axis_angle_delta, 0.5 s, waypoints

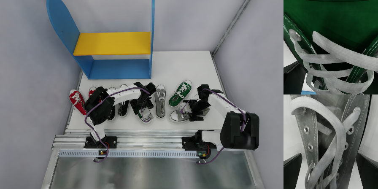R 179 -285 26, -7 36 -93, 99 17 -1, 84. L 253 62 27, -2 0 -100, -41 91 1, 77. Camera -110 24 859, 47 3 -88, 0 -100 -3

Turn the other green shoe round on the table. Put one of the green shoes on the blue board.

right position: 1.4 1.3 9.2; rotation: 0.21 0.03 -0.98 15.2; gripper: 8.6
left position: -0.3 -0.1 -1.2; rotation: 0.01 0.87 -0.49 1.5; gripper: 3.6
